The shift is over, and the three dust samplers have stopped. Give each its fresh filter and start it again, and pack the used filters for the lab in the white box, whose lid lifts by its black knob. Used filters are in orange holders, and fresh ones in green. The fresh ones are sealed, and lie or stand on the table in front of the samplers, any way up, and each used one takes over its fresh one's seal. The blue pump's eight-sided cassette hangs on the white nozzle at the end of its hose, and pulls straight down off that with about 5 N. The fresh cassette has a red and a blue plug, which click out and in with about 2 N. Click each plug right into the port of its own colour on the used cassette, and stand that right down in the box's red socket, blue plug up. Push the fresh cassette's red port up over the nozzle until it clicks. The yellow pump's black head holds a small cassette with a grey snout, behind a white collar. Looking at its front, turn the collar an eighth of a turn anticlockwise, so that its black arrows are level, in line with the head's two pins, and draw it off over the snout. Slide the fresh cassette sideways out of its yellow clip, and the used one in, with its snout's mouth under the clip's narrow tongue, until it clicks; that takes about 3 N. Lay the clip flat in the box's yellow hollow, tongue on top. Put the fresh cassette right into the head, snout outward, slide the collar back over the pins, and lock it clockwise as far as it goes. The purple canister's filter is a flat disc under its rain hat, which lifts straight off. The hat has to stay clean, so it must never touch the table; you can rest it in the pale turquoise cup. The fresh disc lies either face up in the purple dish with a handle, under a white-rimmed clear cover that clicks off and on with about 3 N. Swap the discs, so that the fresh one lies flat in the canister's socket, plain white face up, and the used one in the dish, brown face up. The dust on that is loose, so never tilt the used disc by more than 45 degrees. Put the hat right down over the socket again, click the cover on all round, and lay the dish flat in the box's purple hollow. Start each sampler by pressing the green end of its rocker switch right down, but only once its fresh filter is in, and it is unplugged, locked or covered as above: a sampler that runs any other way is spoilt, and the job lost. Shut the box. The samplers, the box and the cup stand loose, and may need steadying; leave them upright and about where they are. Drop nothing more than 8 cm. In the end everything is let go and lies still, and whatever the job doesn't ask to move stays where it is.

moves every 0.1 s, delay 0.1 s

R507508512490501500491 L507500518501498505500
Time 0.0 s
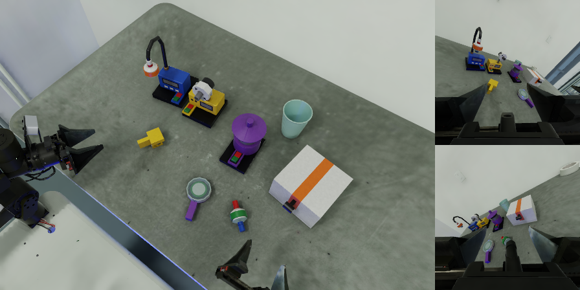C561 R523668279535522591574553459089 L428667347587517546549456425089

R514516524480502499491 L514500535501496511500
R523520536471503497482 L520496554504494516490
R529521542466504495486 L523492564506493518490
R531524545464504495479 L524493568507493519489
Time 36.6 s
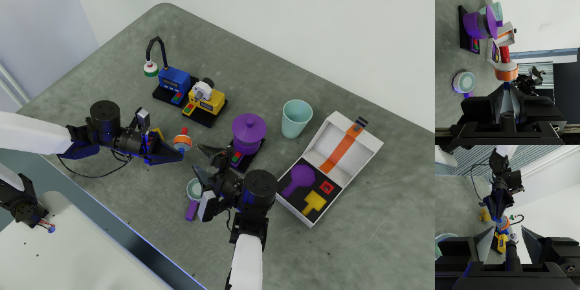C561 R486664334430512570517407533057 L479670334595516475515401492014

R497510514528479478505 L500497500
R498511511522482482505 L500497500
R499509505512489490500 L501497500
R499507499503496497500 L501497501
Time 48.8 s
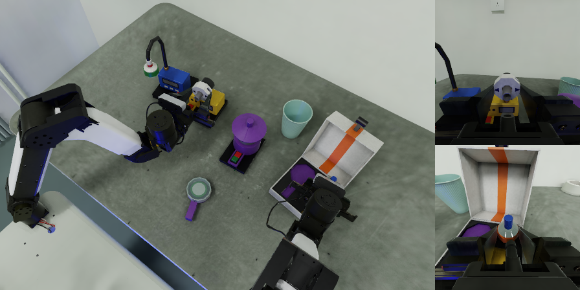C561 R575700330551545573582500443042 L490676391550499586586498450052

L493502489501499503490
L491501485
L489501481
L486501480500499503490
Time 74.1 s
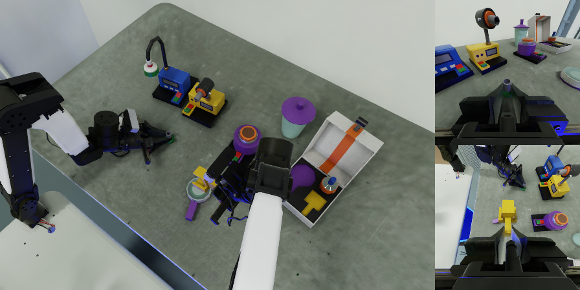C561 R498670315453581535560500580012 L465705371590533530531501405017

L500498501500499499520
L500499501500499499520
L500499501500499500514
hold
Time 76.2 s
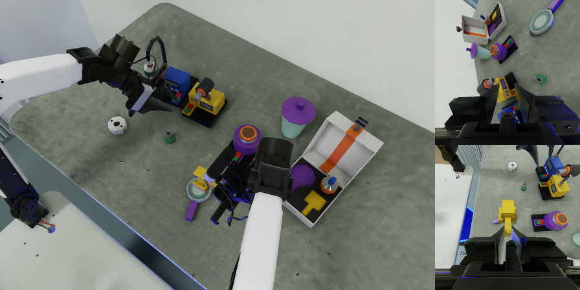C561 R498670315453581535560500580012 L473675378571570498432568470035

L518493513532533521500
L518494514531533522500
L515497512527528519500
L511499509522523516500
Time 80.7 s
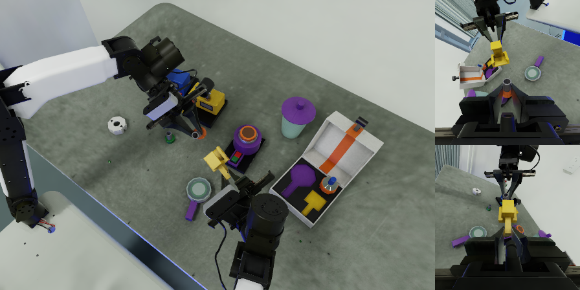C561 R504664322471537588575452545012 L489661342560564453421555473017

L505480476480496497490
L502487491491499498490
L500493497497500499490
L499494498
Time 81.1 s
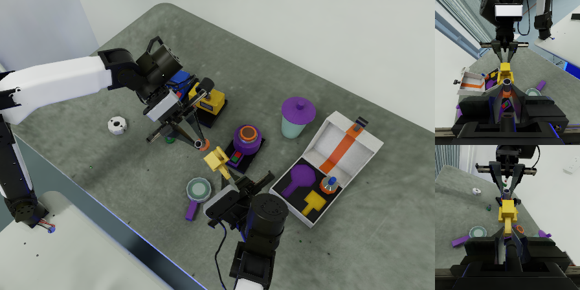C561 R504664322471537588575452545012 L491657334565551444424548456017

L499494498
L499494498
L499495498
L500497499
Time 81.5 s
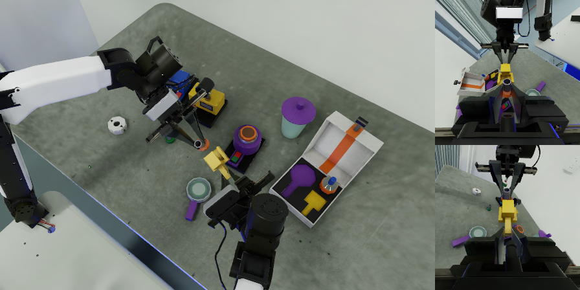C561 R504664322471537588575452545012 L491656334565550443424548456017

L500498500
hold
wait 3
L504501497501498501490
L508502494502497501490
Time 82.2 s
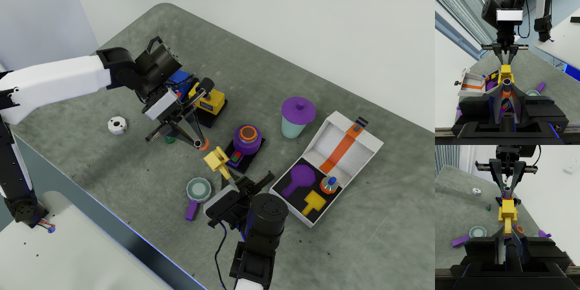C561 R504664322471537588575452545012 L491655334565550443425548455017

L510504493503497501490
L509506493
L505505497
L502504500
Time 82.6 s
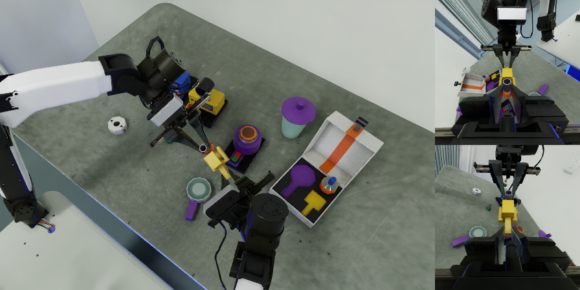C561 R504664322471537588575452545012 L494656331566551445425548455017

L501503501
L501503501
L501503501
L501503501
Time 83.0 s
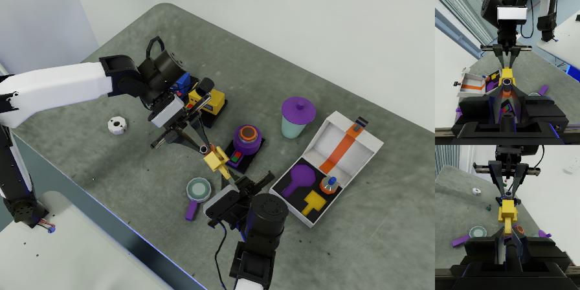C561 R504664322471537588575452545012 L494656331566551445425548455017

L500503501
L500501500
hold
hold
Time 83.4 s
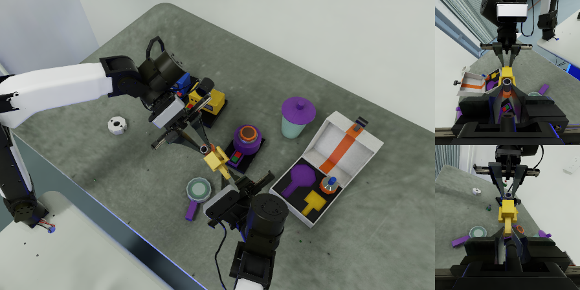C561 R504664322471537588575452545012 L494657331566552446425548455017

hold
L501502501
L502505501
L502506502
L502508502
L502506501
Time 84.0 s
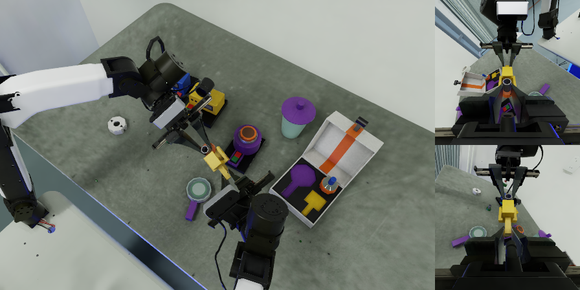C561 R504664322471537588575452545012 L495658331566552446425549455017

L501503500
L503503497
L506504494
L507504492
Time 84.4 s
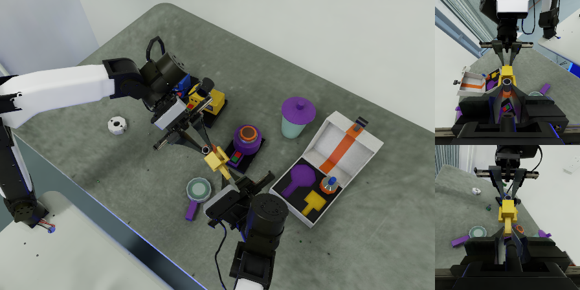C561 R504664322471537588575452545012 L496658331567551446426549455017

L507504490
L508504490
L509503487
L506502489
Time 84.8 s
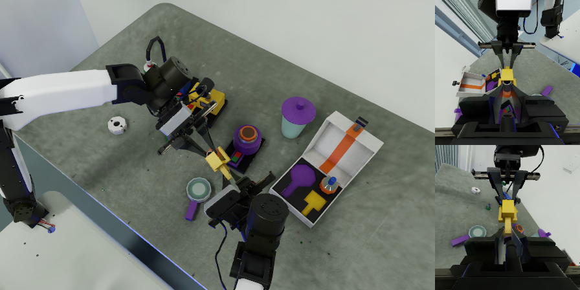C561 R504665322472537588575452545012 L498659328567552447426549455017

L503502496
L501502499
L501502499
L501501499
L501501498
L501501498
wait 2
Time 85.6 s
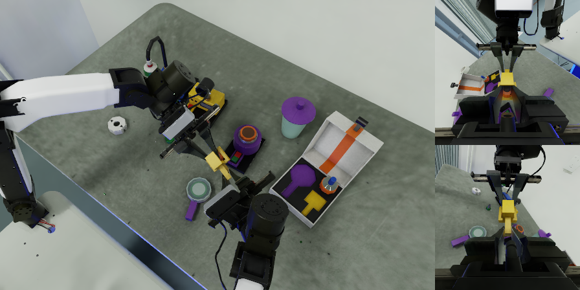C561 R504665322471537588575452545012 L499660327567552447425549454017

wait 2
L500500499
L500500500
L500500500500500500516
L500500500500500500516
L500500501500500500511
R504501500 L499501504
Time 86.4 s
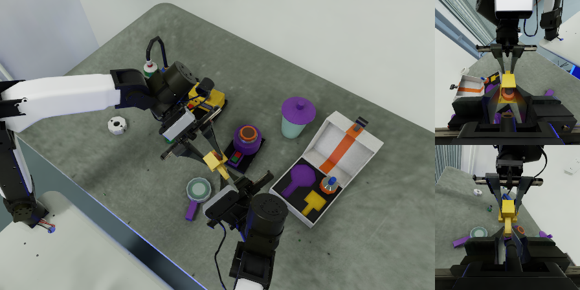C561 R503664322469536588575452546012 L500659326566551445425549455030

R504501500 L498501503
R503501500 L498501503
R503501500 L499501503
R503501500 L493498511
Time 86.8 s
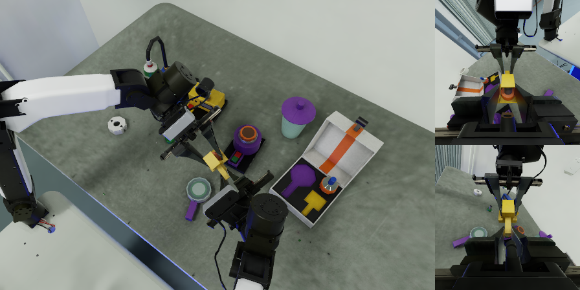C561 R503664322469536588575452546012 L499660326566551445425548455031

R502501500 L487495519
R501502500 L483493523
L482493523
R515509498498510504490 L480507525506497508500
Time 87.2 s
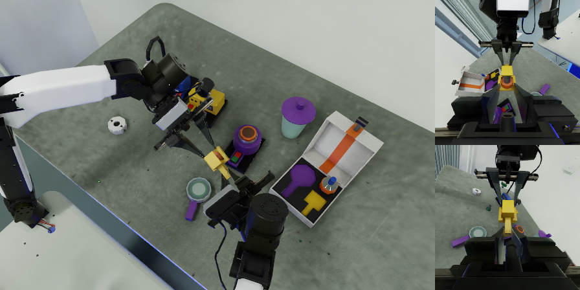C561 R504664322471536588575451545012 L494659334566553446425548454031

R529518496496521509490 L478520525510496515500
R547527495494533515490 L472537533514493524500
R556530494494540518490 L466547540517491530500
R561533493494544519490 L463550545518490532500
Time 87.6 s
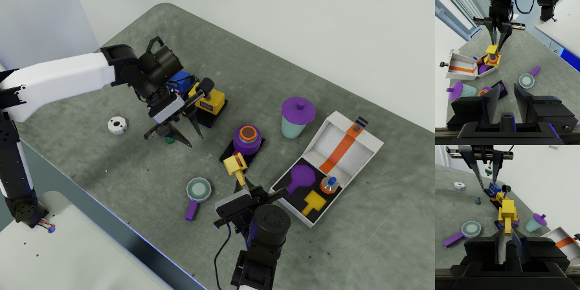C561 R516672320493539592590463523012 L486668344556572459419537455031

R562534492494544520490 L462548544518491532500
R562534491494544520490 L462547544518491532500
R562534490494545520490 L463546544519490531500
R555530491495541517490 L468538538516491527505
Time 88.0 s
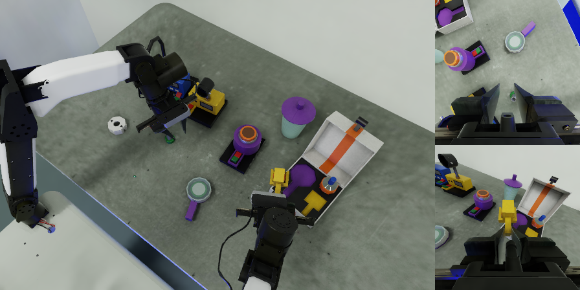C561 R538686317531551580595486473012 L473687361523596485414513451031

R549528490495537515490 L473530533513492523505
R538523491496529512490 L484515519507495512500
R530518492497523510490 L493504507503498504500
R516511494498514506490 L498499501
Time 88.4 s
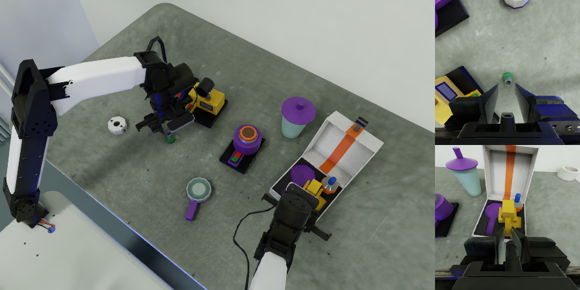C561 R555695315551563559577498436012 L465697371500600500416500445035

R506506496499507502490
R502503497
R502502498 L499498500
R502502499
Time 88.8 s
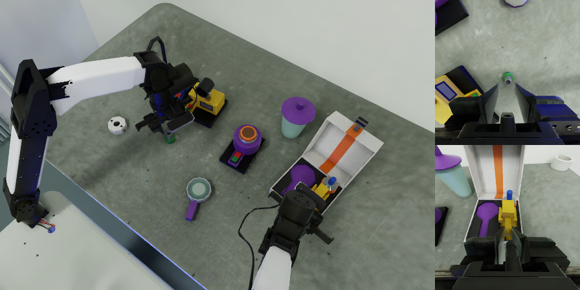C561 R558697314553565555571501430012 L465697371500600500416500445035

R501502499
hold
hold
hold
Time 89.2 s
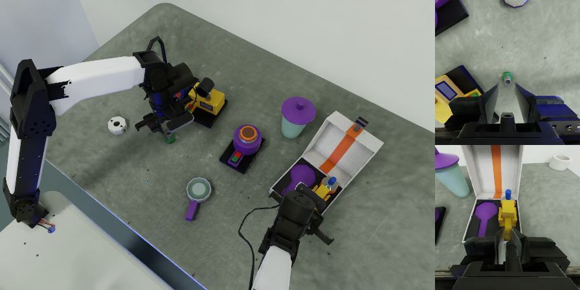C561 R558697313554565553570500429012 L465697371500600500416500445035

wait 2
R500502498492499500490 L499510500
R499503495484499500490 L498521500
R499504495487499500490 L500524500
R498505494493499500490 L502521501
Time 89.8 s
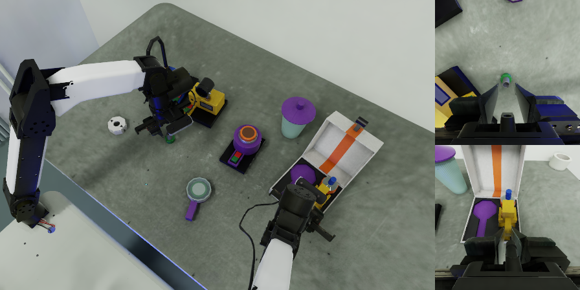C561 R558697313554569548571493429012 L464701371500600500417500445035

R499504496497499500490 L502513501
R500502498 L501506501
R500501498 L501502501500500500472
R500501498 L500502500500500501472
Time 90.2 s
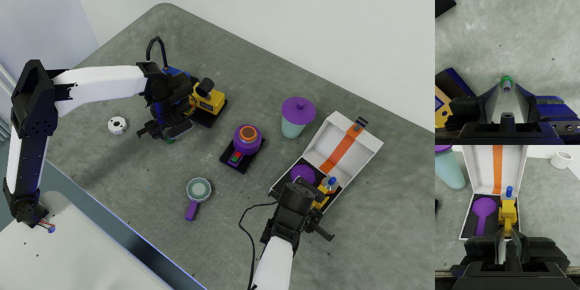C561 R558697313554571546571491430012 L464705371501600500417501445029

R500501498 L500502500500500501484
L500502500500500501491
L500502500500500501492
L500502500500500500492
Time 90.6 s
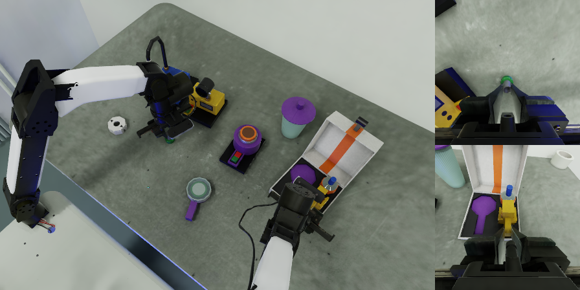C561 R558698312553572545571490431012 L464705371500600500417500445017

L501486500500499499490
L501471500500498497490
L507470502500487484490
L513475504500477471490
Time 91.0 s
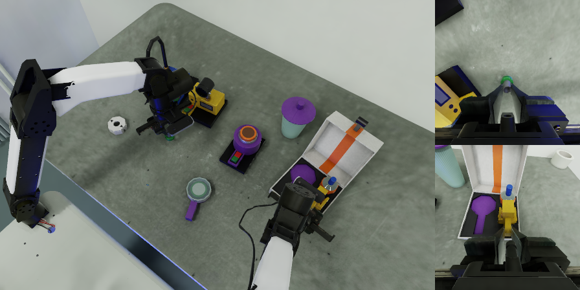C561 R558698312553572545571490431012 L464700371503600501419503442017

L520479508501469461490
L527478511502465456490
L530474513502464454490
L530472514502464453490
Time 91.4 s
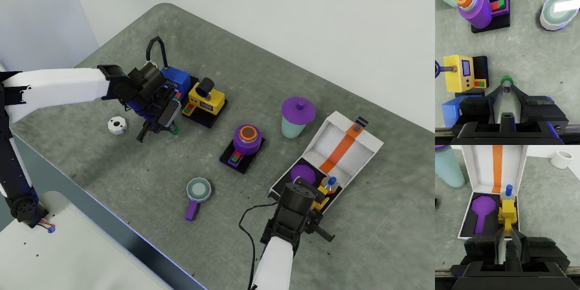C561 R558698312553572545571490431012 L469694373548586515463536414017

L528469515502464452490
L527466516503463451490
L525463516503463451490
L522462516503462451490
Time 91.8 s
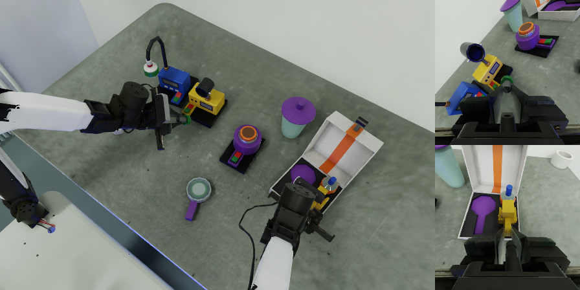C561 R558698312553572545571490431012 L476690377571556543519543412017

L518463516503462451490
L514463515503462451490
L509466514503467457490
L505470512502473463490
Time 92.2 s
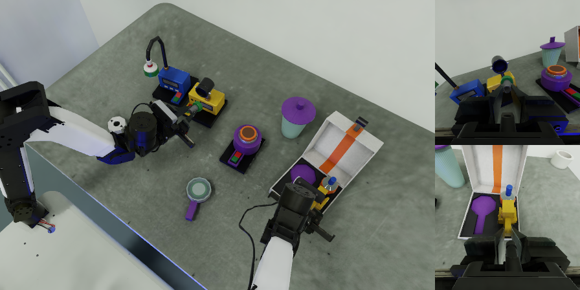C561 R558698312553572545571490431012 L485681381560512579577516439017

L501478507502484477490
L497486504501493489490
L497491502501498495490
L499493501501499497490
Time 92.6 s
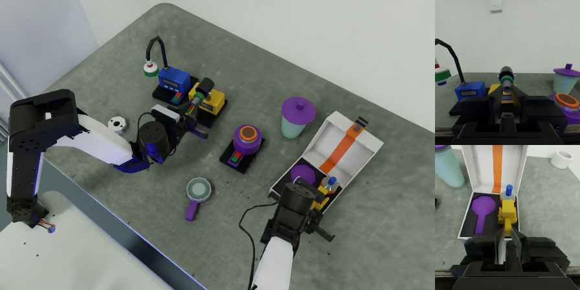C561 R558698312553572545571490431012 L486677383550502587587502450017

L499493501501499497490
L499494501
L499495500
L500497500
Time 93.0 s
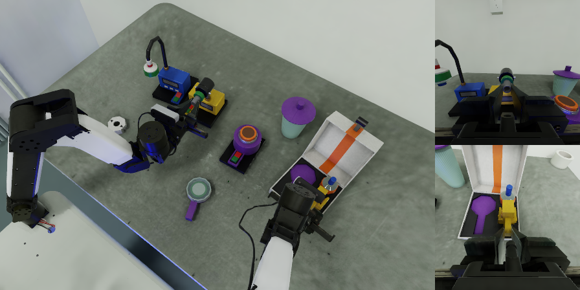C561 R558698312553572545571490431012 L486676383550500587587501450017

L500498500
hold
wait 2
R500503500 L501501503
R500505500 L502503505501501499490
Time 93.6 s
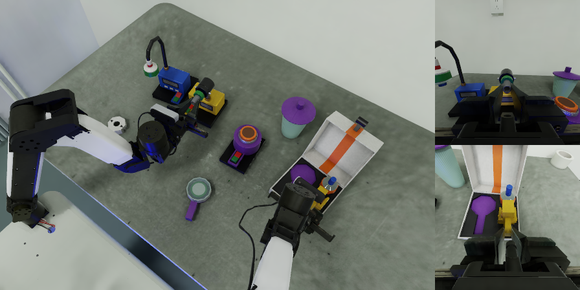C561 R558698312553572545571490431012 L486676383549499587587500451017

R500506500 L501503505
R501507501 L501503502
R501505501 L502501500
R501502502 L501502499
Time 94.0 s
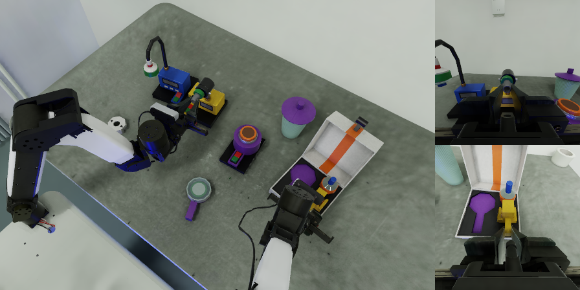C561 R558700312553572545571490431012 L485676385549498587587499451017

R500501503 L501502499
R500501505 L501503500
R500501506 L501503500
R500501507
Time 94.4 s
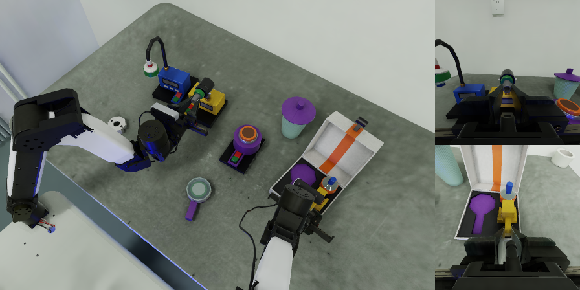C561 R558700312554571545571490431012 L486676384549498587587499451017

R499503504503500500490
R499505501508501500490
R499506501511500500490
R500506500512500500490
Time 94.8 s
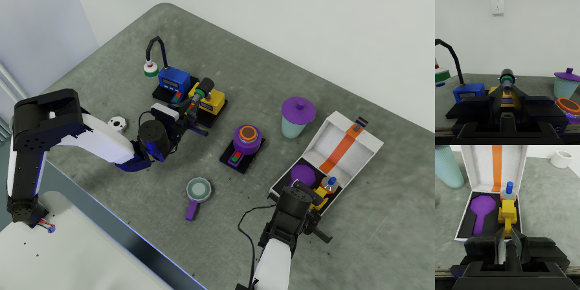C561 R558701313555568548571493430012 L486676384550498587587499450017

R500504501508500500490
R499502502503500500490
R499501502
R499501502
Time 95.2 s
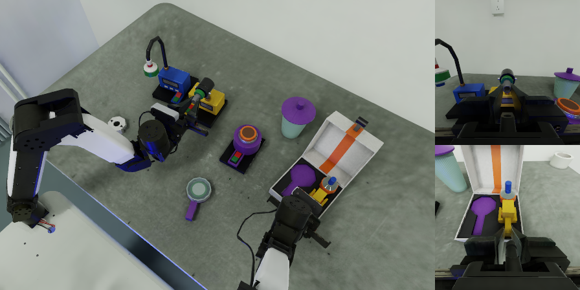C561 R558702313555564554571498429012 L486676385550498587587499450017

hold
hold
R500501501501500501519 L501500499
R500501501501500501519 L501501499501501500490
R499501501500499501515
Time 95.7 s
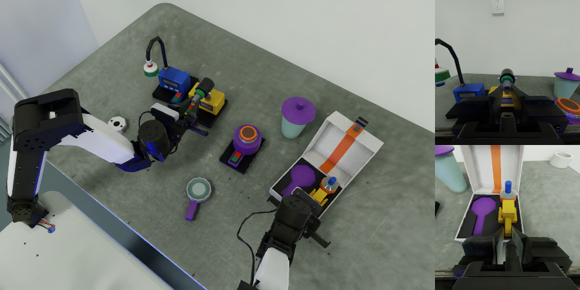C561 R558702313555564554571499429021 L486677384550498587587499450017

hold
hold
hold
R495492494
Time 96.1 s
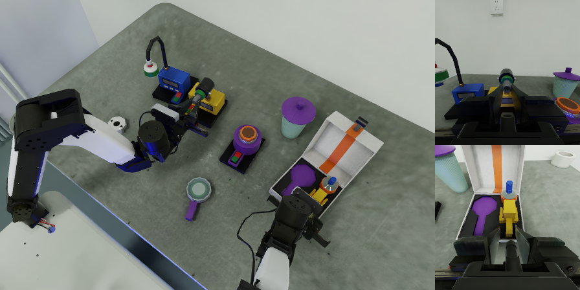C561 R558702313554564554571500430030 L486677384550498586586499450017

R491484490
R488480487
R487483486
R492492490
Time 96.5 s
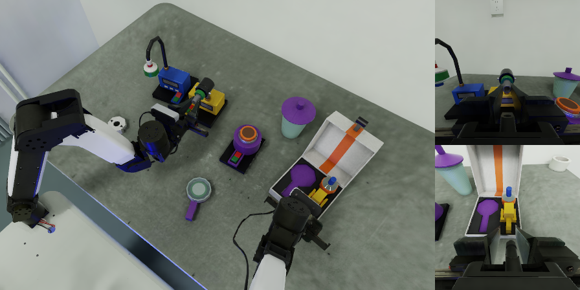C561 R555696310554564555572500430030 L486677384550498586586499450017

R497499495
R500502497
R500501498
R500501498
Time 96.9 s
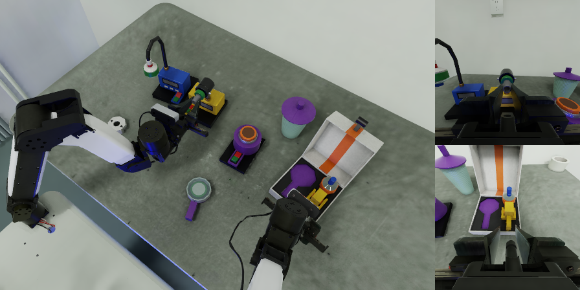C561 R553695309554564555572500430030 L486677384550498586586499450017

R500501498
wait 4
L501500502
L503500504
L504499506
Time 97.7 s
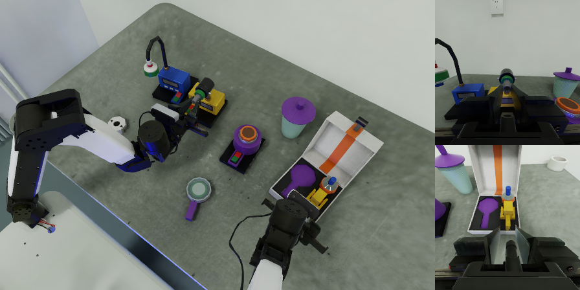C561 R553695308554565554571499430030 L486677385550498586586499450017

L504500507499500501490
L504501507
L505501507
L503501505
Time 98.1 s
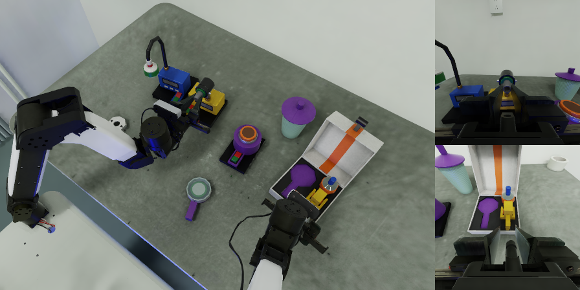C561 R553695308554565554571499430030 L488676387550498586586500450017

L502501502
L502501502
L502501502
L502501502
L502501502
L502501502
L502501502
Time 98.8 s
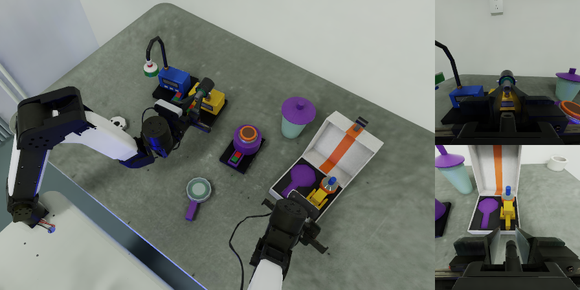C561 R553695308554565554571499430030 L488676387550498587587500450017

L502501502
L502501502
L502501502
L502501502
L502501502
L501501501
L500500500
L500500500500500500518
L500500500500500500518
L500500500500500500513
hold
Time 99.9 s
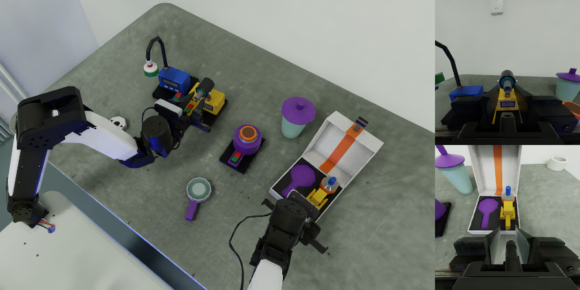C561 R553695308554564554571499430030 L488676387550498587587500450032

hold
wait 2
L494501488
L487501477
L478502477494500503500
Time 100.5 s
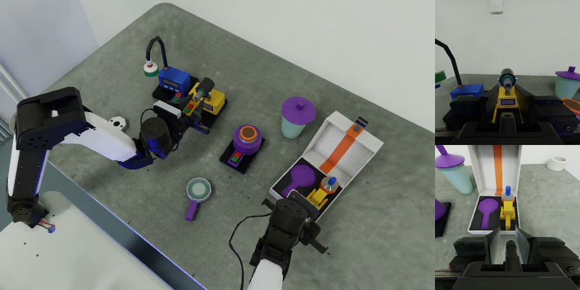C561 R553695308554564554571499430030 L486677385551499586586501449033

L471503484489499506500
L457515496476499514511
L446526502465501521511
L438534504458501525513
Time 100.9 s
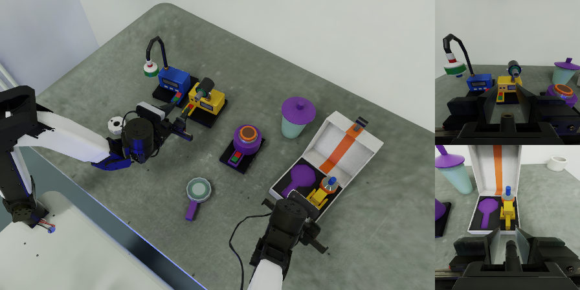C561 R553695308554564554571499430030 L474678380549521584586501449041

L436541500455502528509
L434539497454502529513
L433534495455503528509
L433530494456503527512
